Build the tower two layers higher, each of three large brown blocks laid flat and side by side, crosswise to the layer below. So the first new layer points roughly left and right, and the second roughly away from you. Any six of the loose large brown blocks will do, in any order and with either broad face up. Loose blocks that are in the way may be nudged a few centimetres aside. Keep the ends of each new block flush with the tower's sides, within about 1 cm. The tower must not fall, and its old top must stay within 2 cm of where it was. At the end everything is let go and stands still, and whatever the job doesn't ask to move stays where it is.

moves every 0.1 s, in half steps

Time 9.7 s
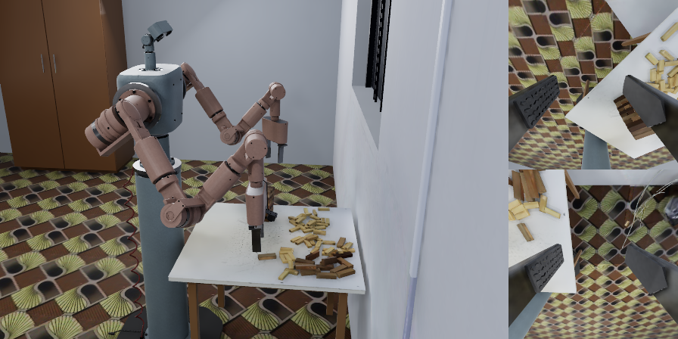C520 R503688595503600500490501401082e455654580 L523691803500600501560501420082e477657784

L505498494500502500500e502500501
R506496502 L520490477498512496500e504496501
R506496502 L533484452497524492500e507496504
R503498503 L542478428498532490500e512494505
L539474407498542490500e513490506
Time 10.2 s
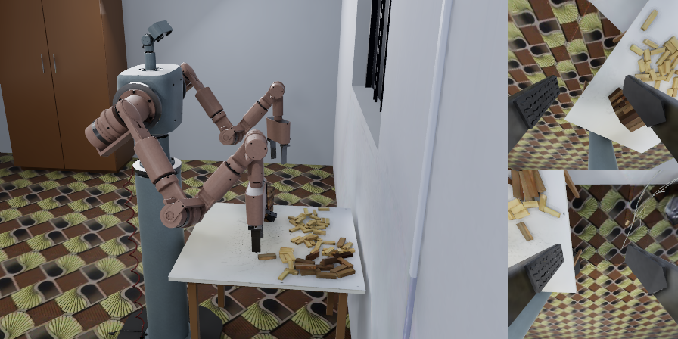C520 R503688595503600500490501401082e455655580 L529688791504600498544497410082e479656785

L528474389497550492500e516488506
L510480382497552497500e517486504
L489486379499556502500e517486504
L466494383502556504500e516486503
L449502400505552510500e514486502
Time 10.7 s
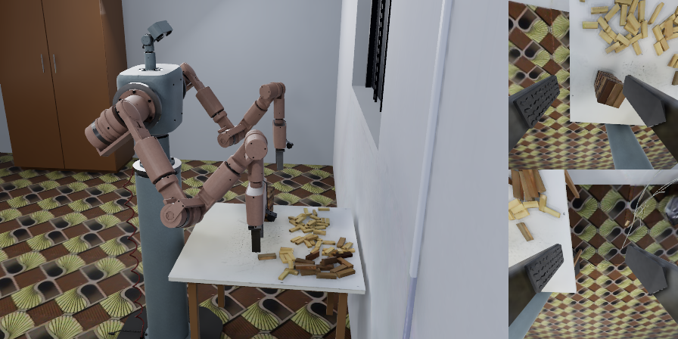C520 R503688595503600500490501401082e455655580 L526685761501600496497496400082e483653786

L436508418508548512500e514486502
L433512437508540512500e511490502
L439514455508534512500e508492499
L450512472508526509500e506494500
L471506485503514505500e504496501
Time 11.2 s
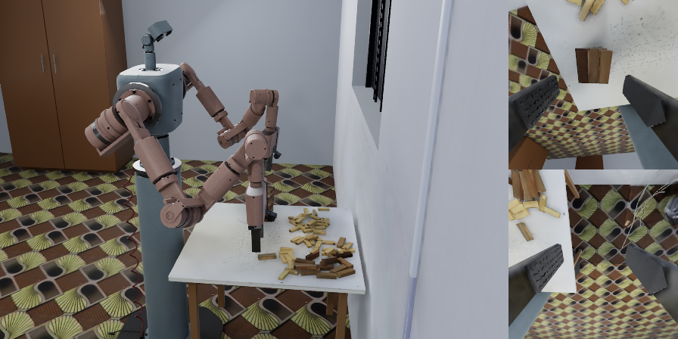C520 R503688595503600500490501401082e455655580 L510688748490599504468500405082e485651786

L491500495e502498501
hold
hold
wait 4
R505510507e498506506
R515538526495498496500e490520518
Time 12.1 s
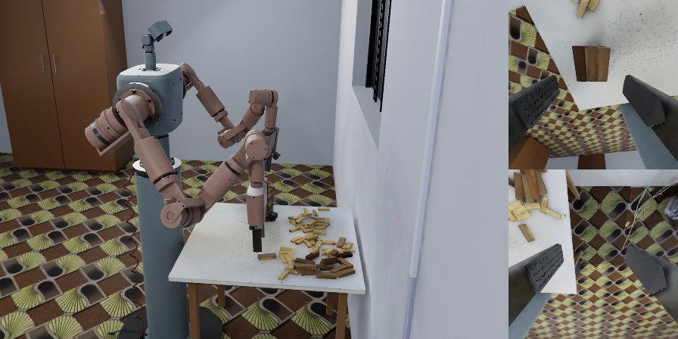C520 R505689596504600500490501400082e454656582 L510688748489599504467500406082e485650786

R525570554494494492500e479538537
R530598582492490488500e467554553
R529614607493486483500e454562566
R522616633496480480500e444564573
R514606655498478477500e439560577
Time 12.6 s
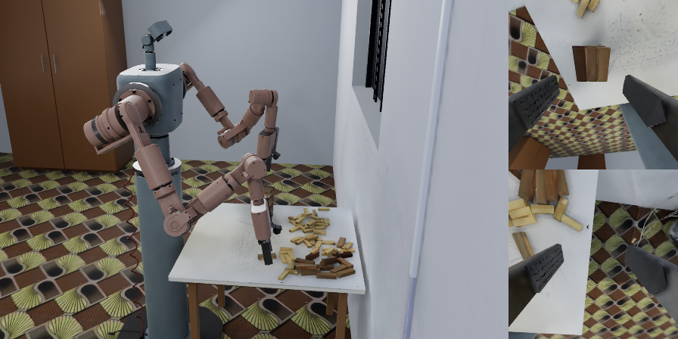C520 R513715622520598496501495400082e444669596 L510688748489599504467500406082e485650786

R505588671504476474500e434552576
R494566675507476474500e434544573
R484542658510478477500e442534561
R484522632511482481500e454524547
R486512578506490490500e472512529
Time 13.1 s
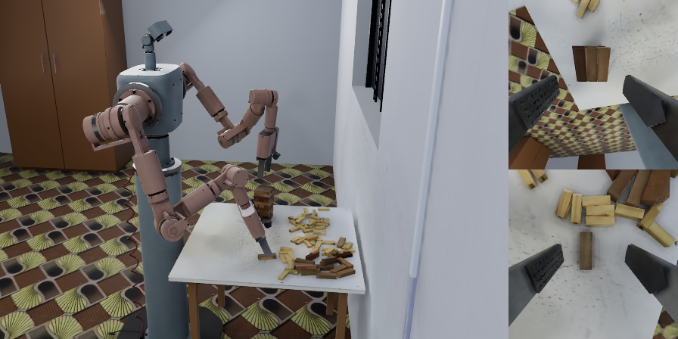C520 R511728660540592507519499402082e430678611 L510688748489599504467500406082e485650786

R492504533e491504513
R498502509
hold
hold
hold
R503510497500500500460
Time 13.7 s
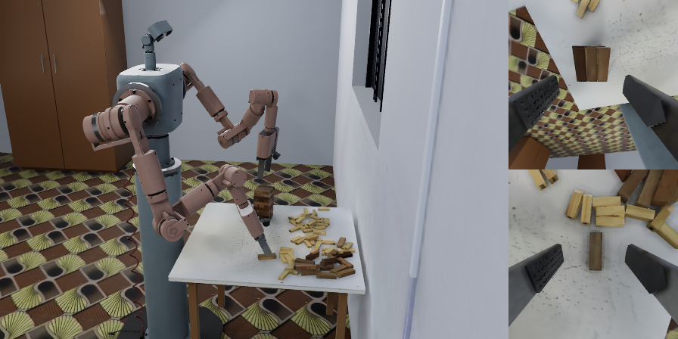C520 R511728662541591508520500402071e429679612 L510688748489599504467500406082e486650787

R505522497500502500460
R507528495500504500478
R504528495500502500491 Le521484531
R507524498e505498491 Le526478541
R507522501e509496492 L503500505
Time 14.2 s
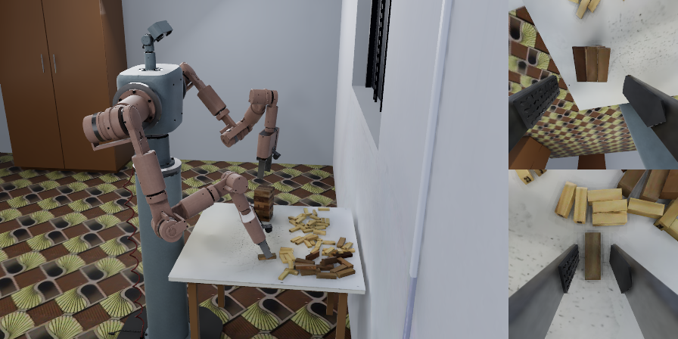C520 R513734662541591507518500402040e428679612 L510688748489599504467500406082e488648790

R508518499
R506516500 L497502497e521480531
R503508500500500500475 Le519480533
R500502500500500500475
R500500500500500500490
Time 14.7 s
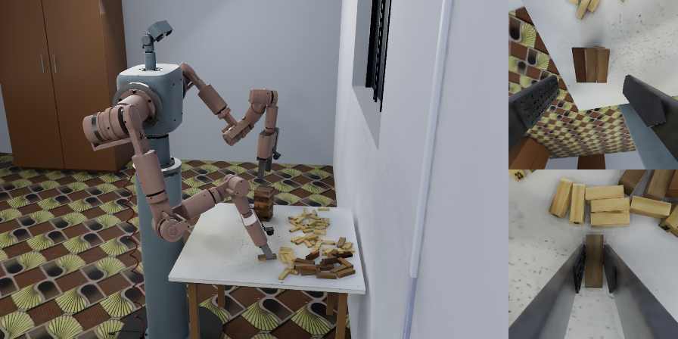C520 R515737661542591507518500402022e428679611 L510688748489599504467500406082e490647793

R500500500500500500493
R500500500500500500493
R500500500500500500493
R500488500 L502500494496500499500
R500476500 L506500490492498501500
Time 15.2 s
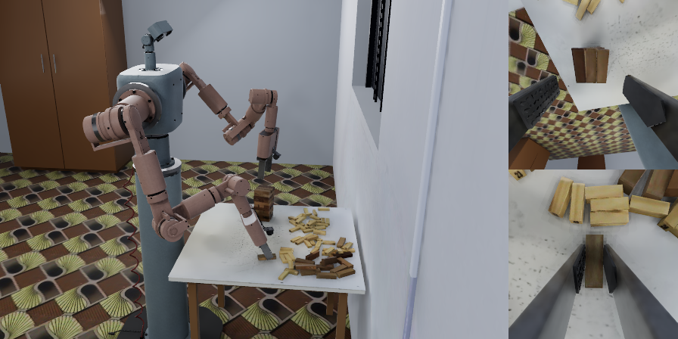C520 R514736661541591507518500402022e429679611 L511688747490599502467499406082e490646795

R502472501 L510500482485498503500
R503472503 L511500475479498500500e505500534
R503472503505506507490e528488495 L511500475477496502500e503502537
R505472504509510511490e535484496 L513502479479496503500
R509472505515512516490 L512502476477496502500
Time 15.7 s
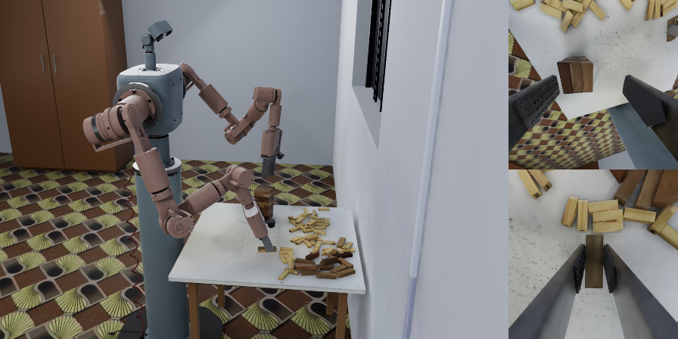C520 R515729662536593510513505401022e435676611 L514688741489598483469480407082e490647800

R509472508521518521490 L511502475477498502500
R511472509524520524490 L512502476479498503500
R511472509524520524490 L512500476479496503500
R511472509524520524490 L511500475477496502500
R511472509524520524490 L511502475477496502500
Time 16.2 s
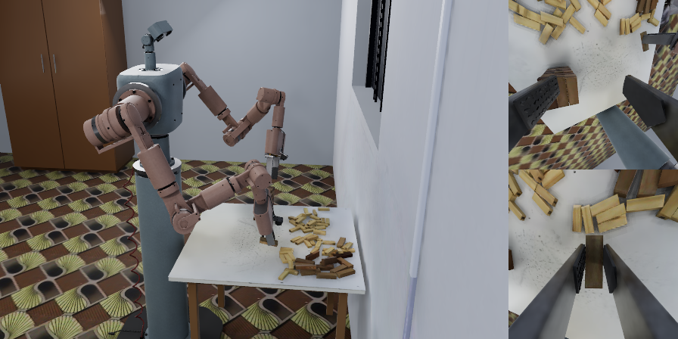C520 R517722664519595525491527404022e444671615 L518688734489592463472461412082e487652804

R511472509524520524490 L511502475479496503500
R509472511524520524490 L512502474479496503500
R511470509523520522490 L511494478477496502500
R512466510523520522490 L509486481477498502500
R518452516523520522490 L512476474479498503500
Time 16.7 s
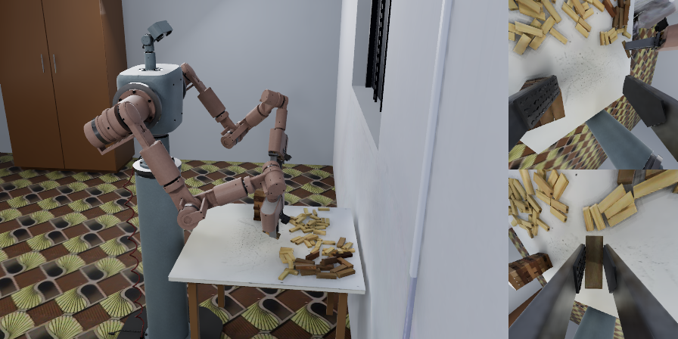C520 R519714667504590543466542416022e452666618 L521686728489583445474444421082e483656807

R523438520524518524490 L517466465479496503500
R523434520524518524490 L520462462477496502500
R524434521524520524490 L518464460477498502500
R524434521524520524490 L518462460477498502500
R525432519523520522490 L520462462477498502500
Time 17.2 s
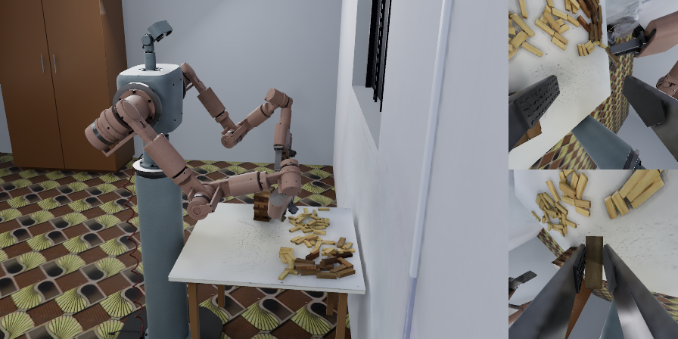C520 R525698672495579562441548435022e463656620 L526677718489570429477429434082e483656804

R525432519523518522490 L520462462477496502500
R524432521524518521490 L520462462476496503500
R523434520524520524490 L520462462477498502500
R523434520524520524490 L520462462479498503500
R525432519524518524490 L520460459479498503500
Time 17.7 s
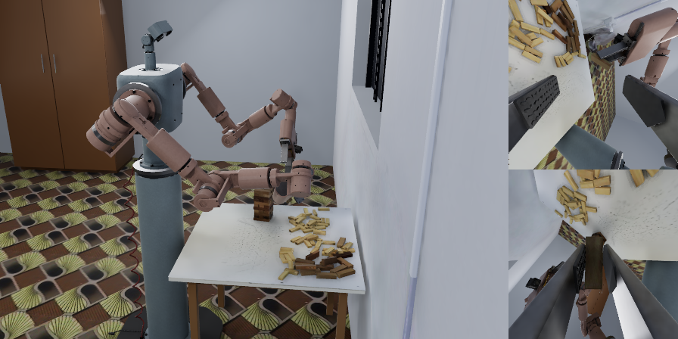C520 R531681677492562578421544458022e470647622 L531667708490554416480416449082e483656800

R523434520523518522490 L520460459477496502500
R523432520524520521490 L520460462477496502500e501498498
R523434520524520521490 L519462463476498503500e504494501
R524436518524518524490 L520464465477498502500
R523436520524518524490 L520462462479496503500
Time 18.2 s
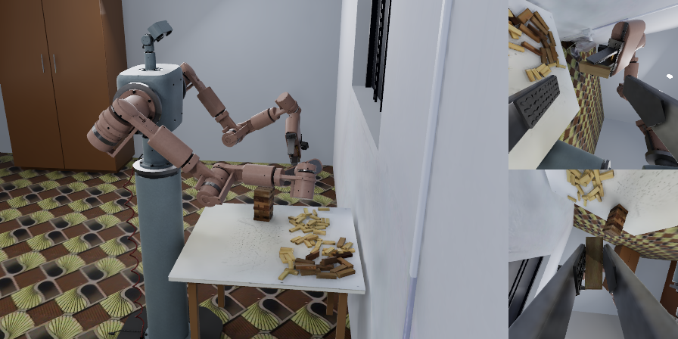C520 R537664682496542591406531482022e473642624 L537657698492535407482407467082e483655798

R521440518523520522490 L517464465479498503500
R520446517524520521490 L515468468477498502500e501498496
R512466510520514517490e490514505 L510478479482498503500e499502507
R508480507514510512490e490516499 L505488488487498502500
R502494504506504505490 L504494495493498502500
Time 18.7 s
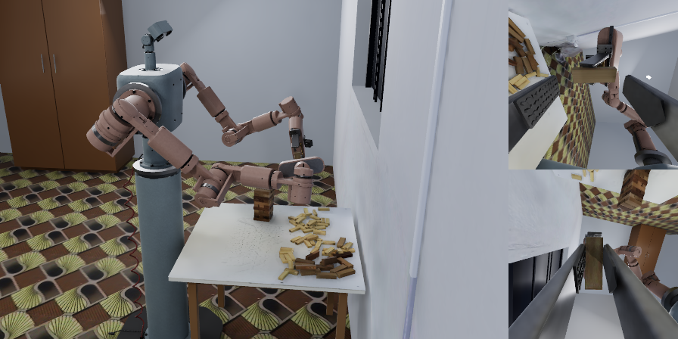C520 R541654685504526596401517500022e472643627 L540650692494520402483403481082e483655796

hold
hold
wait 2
L498500490
L497500482
L497500479
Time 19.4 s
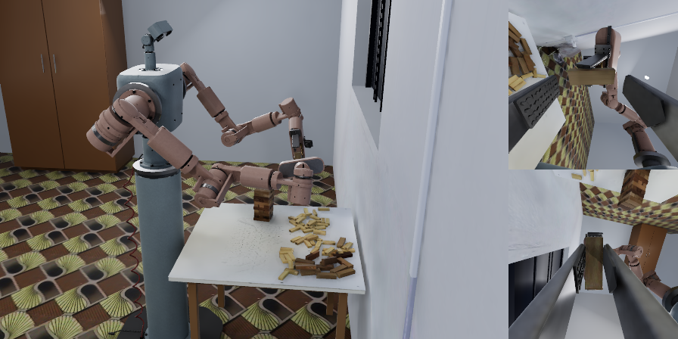C520 R541654685504526597401517500022e472643627 L540650690494519402483403482082e483655795

L498500477e508494507
L498502477e509492511
L499504480
L499500489
Re496508489 L499500492
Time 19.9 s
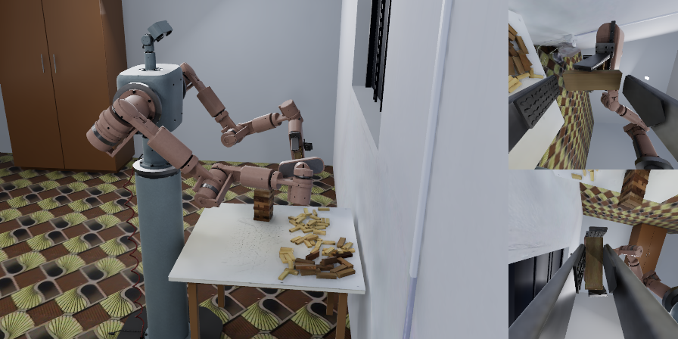C520 R541653685504525597401517500022e472644626 L539651685494519402484403482082e483654795

Re496508486 L501500490
L500500494500500500477e508494512
L501498498500500500477e507496517
L502500501500500500491
L500500500500500500493
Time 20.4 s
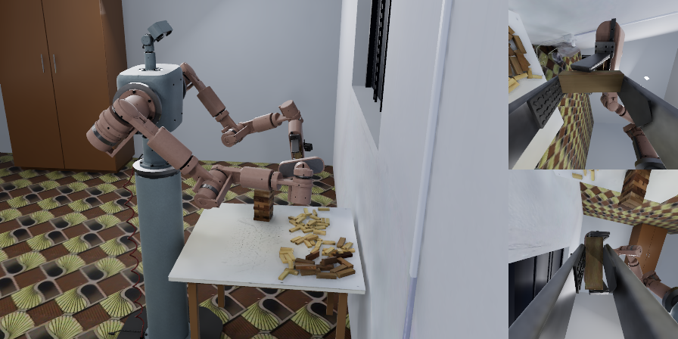C520 R541654685505526597401517500022e471644625 L539651684493519402484403483066e484654796

L502498501500500500493
L502500501500500500493
R500498500500500500536
R500500500500500500536
R500500500500500500515
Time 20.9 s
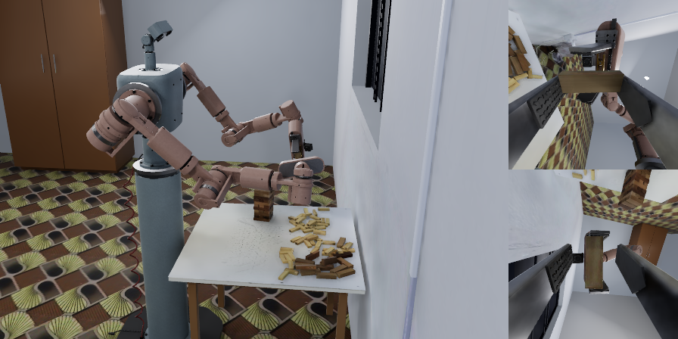C520 R541653685505525597401517500056e471644625 L539651684493519402484403483066e484654796

hold
hold
hold
R501496493500500500527 L500496506
R499492486500500500527 L499490513
R498488477500500500508 L502486523
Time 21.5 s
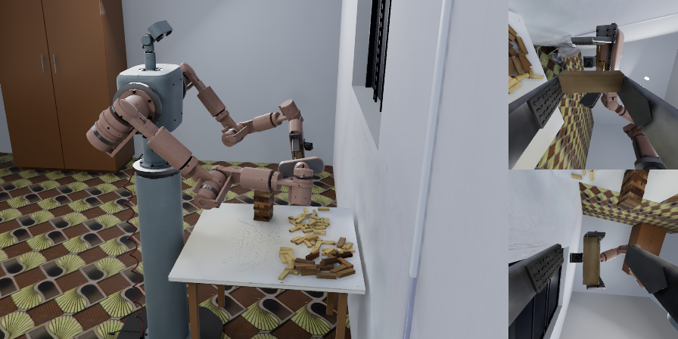C520 R540653684504526597401516500082e472644624 L540651686494519402484403482066e484654797

R498484475 L502484528
R500484476 L502486525
R501486477 L503486521e508494528
R501492487 L501492511e507494522
R501498496 L500500506
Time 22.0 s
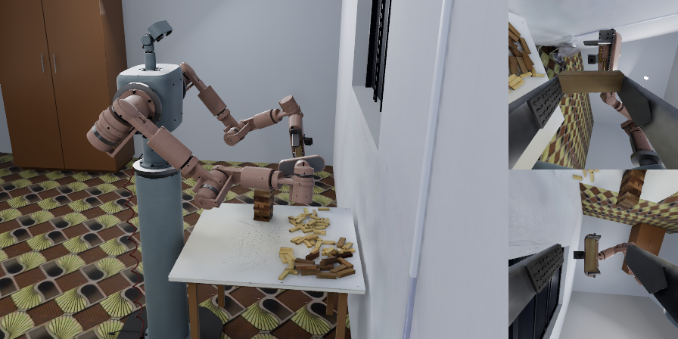C520 R540650679504526597401517500082e472643621 L540648691494519402484403482066e485653802

hold
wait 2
R500508500494500498500e499502502
R504532501484498488500e497504497
R510562501470496477500e495506493
R514592493457490468500e495508488
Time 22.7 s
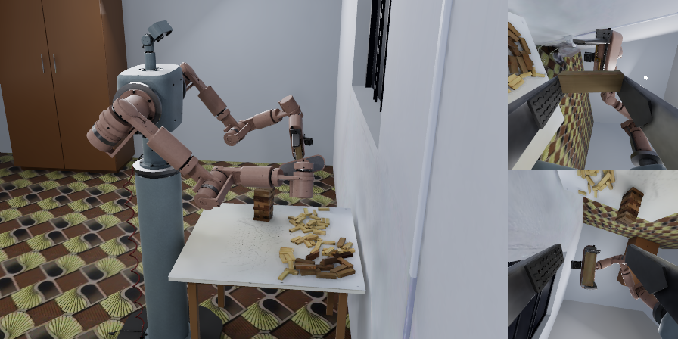C520 R542658679506540592405529494082e472644620 L540648691493519402484403482066e485653802

R517610480445484460500e494508482
R520628465436478452500e490512478
R526632446427470444500e488514474
R529626430424462444500e488514471
R531614418422454446500e489512470
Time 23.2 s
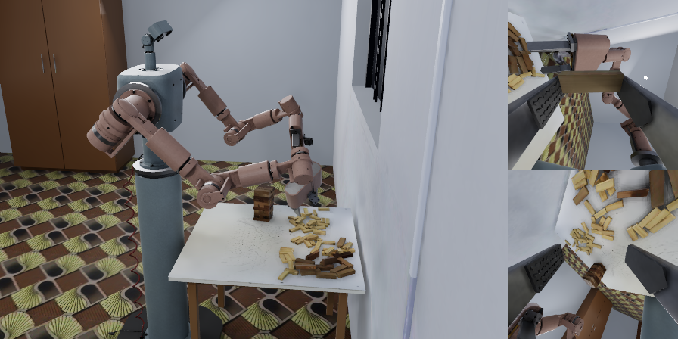C520 R548692666516582554436550443082e469647614 L540648691493519402484403482066e485653802

R533600413421448447500e488512468
R535580411426444451500e486512467
R533560420432444459500e488510468
R528542431438450468500e491506471
R525528447450456475500e493506475
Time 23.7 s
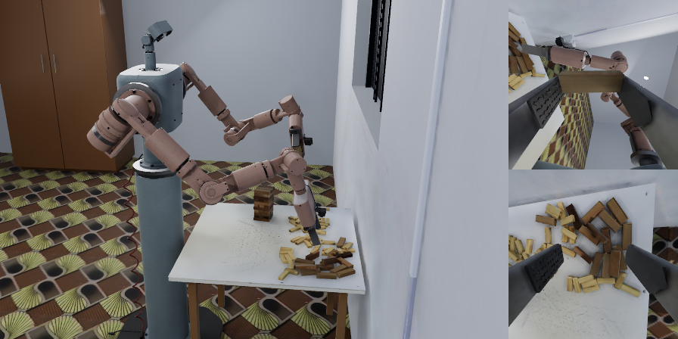C520 R557709646536593511492514401082e466649607 L540648691493519402484403482066e485653802

R519518463463466481500e493504481
R510508479478482489500e495504488
R502504491493492496500e498502496
hold
hold
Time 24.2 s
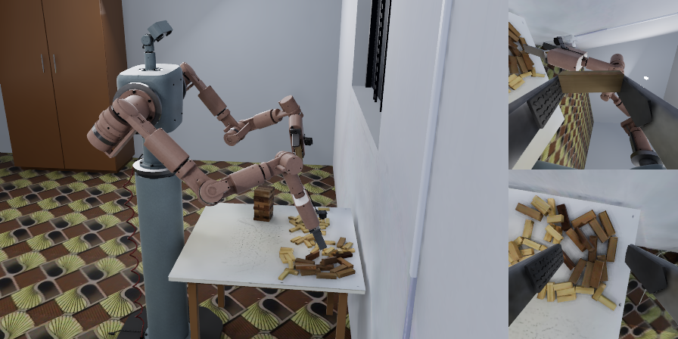C520 R559711641541591502506500400082e465650605 L540648691493519402484403482066e485653802

hold
hold
R480530493499514510500e497508519
R431586482501536530500e486526549
R413596488502538534500e481530552
R446554501501518520500e488518529
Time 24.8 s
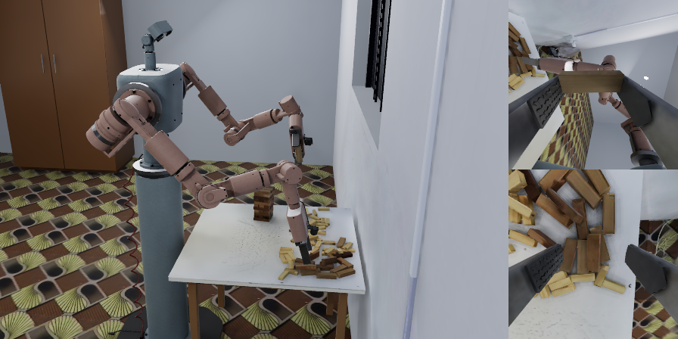C520 R546724638525597496486500401082e463654611 L540648691493519402484403482066e486653802

R486514501
hold
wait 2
L489508498506504500490e503498500
L457538497521512500490e509490502
L422574504543522500490e517480504
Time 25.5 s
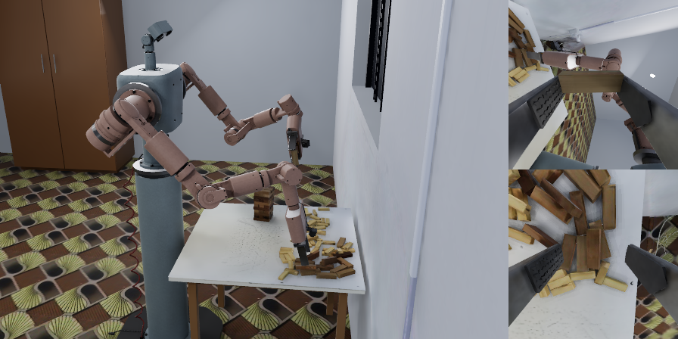C520 R546725639524597496485499401082e463654612 L534653691488530405484405473066e487651803

L401608525559530499490e524468505
L399630561575530496490e530460505
L417640602589526492490e530456505
L446630639594518486490e530454502
L476604662592508479490e527454505
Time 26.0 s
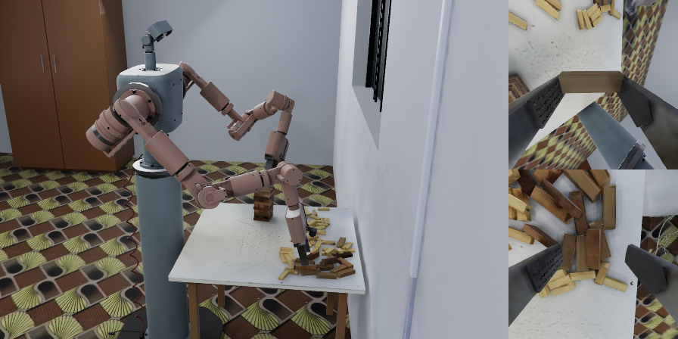C520 R546725639524597496485499401082e463654612 L512687715475586456470450419066e494641803

L503572667583502477490e523460504
L519542652572500475490e518464500
L524518619554498478490e516472500
L518502568532498485490e509482502
L508498528511498494490e503492500
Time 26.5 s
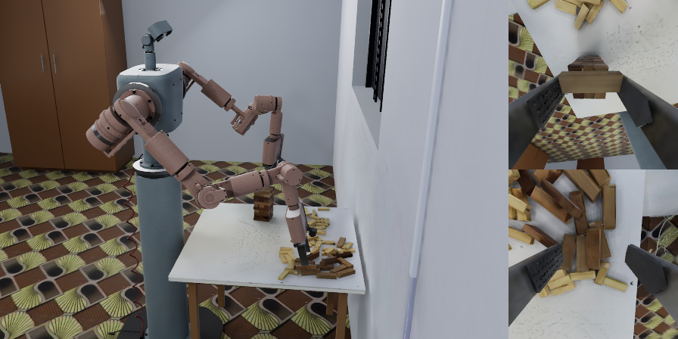C520 R546725639524597496485499401082e463654612 L516694745491600502467499406066e498634804

L502500504
hold
hold
hold
R503508503500500500460 L499510502
R506516502500500500460 L496522502
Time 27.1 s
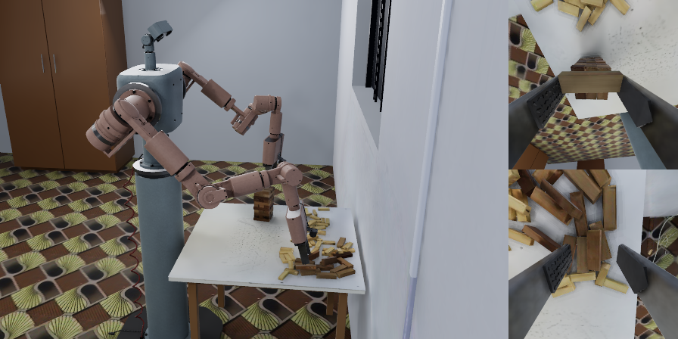C520 R546726639525597496485500401053e463654612 L516695746492600503467500405066e497635804

R506518500500500500479 L493528502e478544489
R506518500500500500491 L492528503e473552485
R506518500500500500495 L491528498
R506518500 L496526499
R506520500 L498518499e482528487
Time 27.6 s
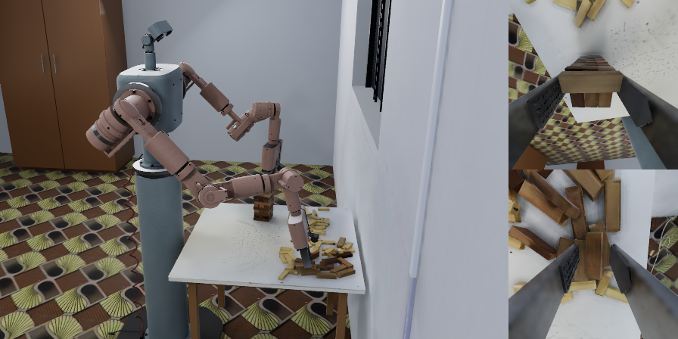C520 R548731639525597496485500401039e463654614 L516702746492600503467500406066e493642803

R507522501 L498512499e480530483
R506520500 L495508496
R503514500 L498506499
R502508501500500500475 L500502500500502500517
R500502500500500500475 L499502502500502500517e494510495
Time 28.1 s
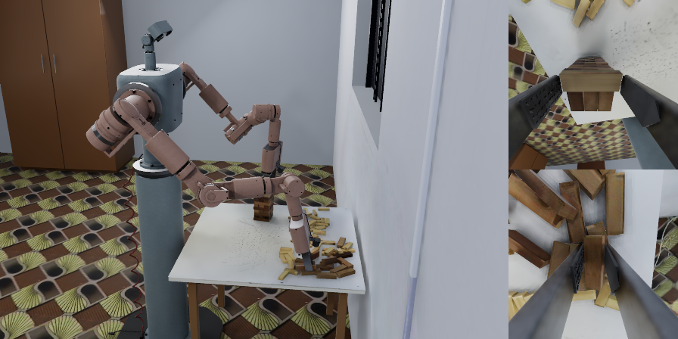C520 R549735638525597495485499401025e464654615 L515703746492600503467500406078e491646801

R500500500500500500490 L499502502500500500507e492510493
R500500500500500500491 L497502497
R500500500500500500491
hold
R500488500 L502492501
R500474500 L500486500
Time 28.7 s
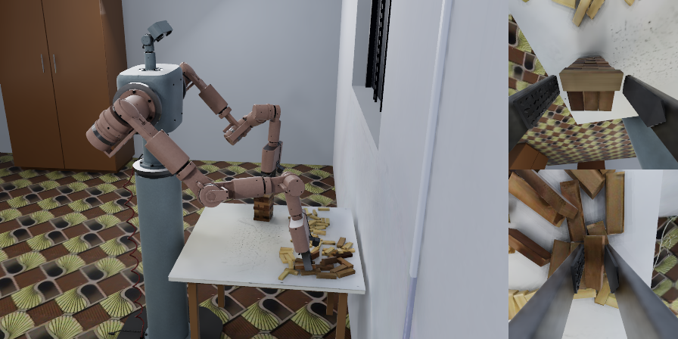C520 R549733638524597495485499401024e464653615 L515703746492600503467500406082e491647800

R499458507506504502490 L502476494493498499500
R498446511513508506490 L505470488486498501500
R497442521521514513490 L512468476479496500500
R496446529525518517490 L516468466472494499500e492512512
R497446534530520518490 L519466463469494499500
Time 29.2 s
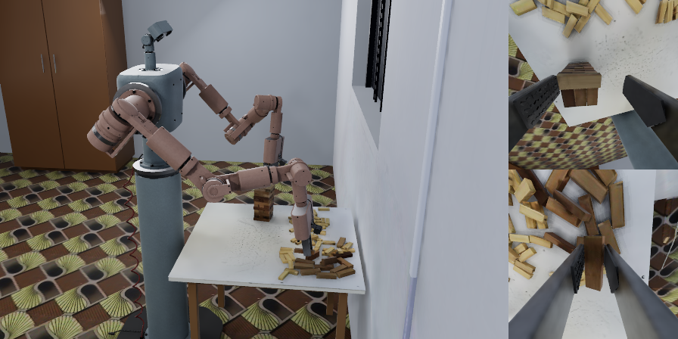C520 R548720643515598509473513405024e469647614 L518695740492599485470483406082e490647803

R497446534530520518490 L517468462469494499500
R495446533528518516490 L517470462470494501500
R495446533530518518490 L516470463470494501500
R495446533530520518490 L517468462469494499500
R497446534528520516490 L517468462469494499500
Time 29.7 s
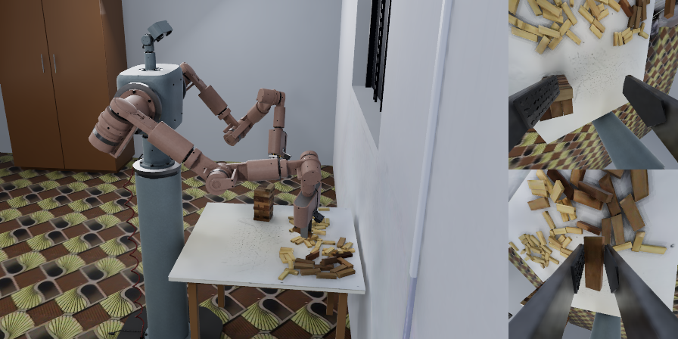C520 R546707652503594534453531417024e475637615 L522686730494590457474457413082e487651806

R495448533530518518490 L517470462470494501500
R495446533530520518490 L516470463470494501500
R495446533528520516490 L516468463470494501500
R495448533528518516490 L517468462470494501500
R495448533530518518490 L517468462469494499500
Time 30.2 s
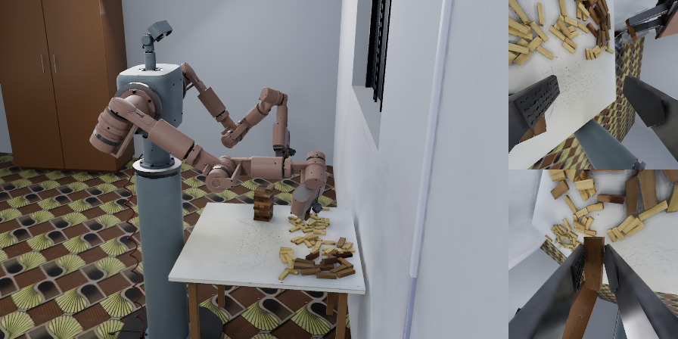C520 R544693662496581558433541438024e477633614 L527677719497575434478435428082e483656807

R495448533530520518490 L516470463469494499500
R494448532530520518490 L516470463470494501500
R494448532530518518490 L516470461470494501500
R494450532528518516490 L516470461470496501500
R495450533528518516490 L516470463470496501500
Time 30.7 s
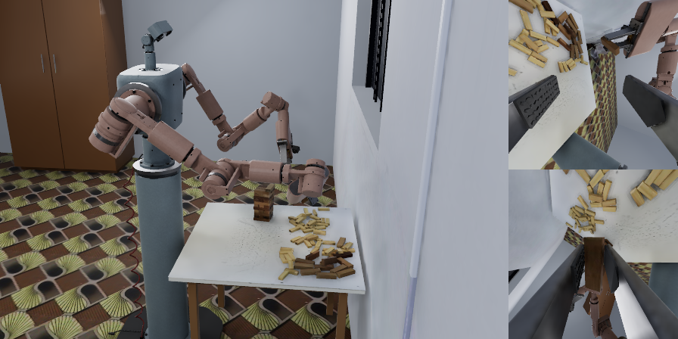C520 R543679670497562578417542463024e476635614 L531668709500553415480417448082e477662805

R495450533530518518490 L517468462470494501500
R494448534530520518490 L516468461469494502500
R492450533530520518490 L514468462469494502500
R492452533530518518490 L516470463469494502500e478518492
R492452533528518516490 L516470463470494501500e481514494
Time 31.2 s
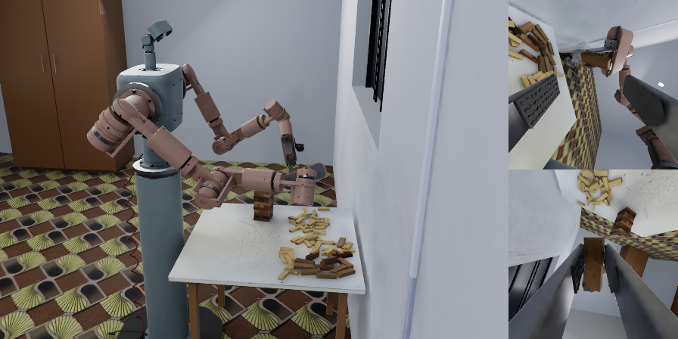C520 R542665679504539592406532490024e472644620 L536659699505526404482405473082e472666800

R494450534528518516490 L516470463470494501500
R494456532530518518490 L513474466470494501500
R495460527530518518490 L513476469469494502500
R494474519524514512490 L508484478475496502500e487510497
R497484513516512509490e473530516 L503490487482498503500e494506510
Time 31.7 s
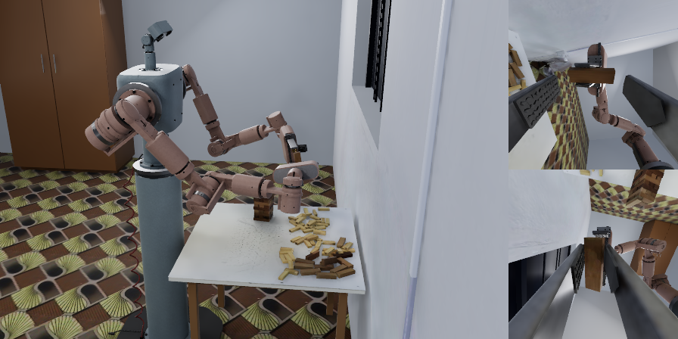C520 R541655685515518597402518512024e465652630 L539652691509501400482402498082e467669796

R498494506509506505490e485520503 L500500497492498501500
L500504500
hold
hold
hold
L499496489499500502500
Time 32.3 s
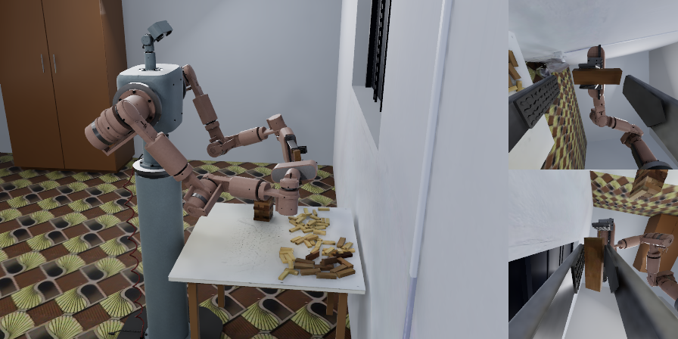C520 R541654686516515597402517514024e463654631 L539652691510498401483401500082e467670796

L497490479496498502500
L499490483
L499496483494498500500e504500511
Re496508486 L500496482494498500500e507498514
Re496508483 L499500486496500502500
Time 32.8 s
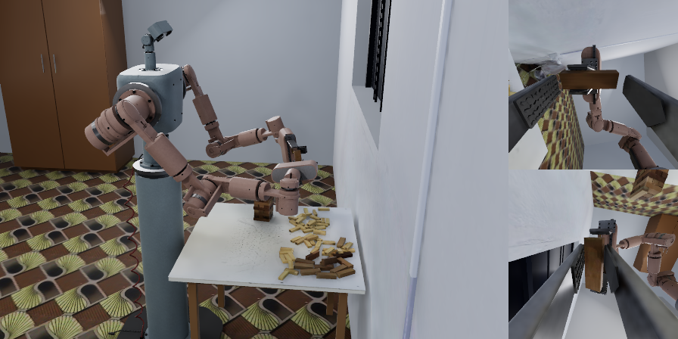C520 R541654686517515597402517514024e463654630 L539650686512494401483402504082e467670796

L501500487
L502500489
L501498493500500500479e509496514
L500500497500500500479e507498517
L502502501500500500491
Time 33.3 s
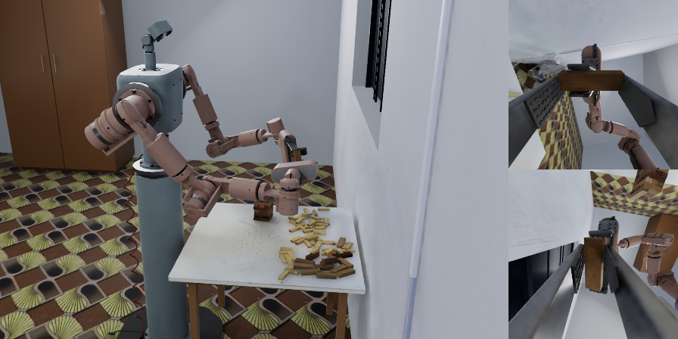C520 R541654686517515597402517514024e463655629 L539650684512493401484401505070e467669796

L500500500500500500491
L500498500500500500491
R500500500500500500533
R500500500500500500533
R500500500500500500514
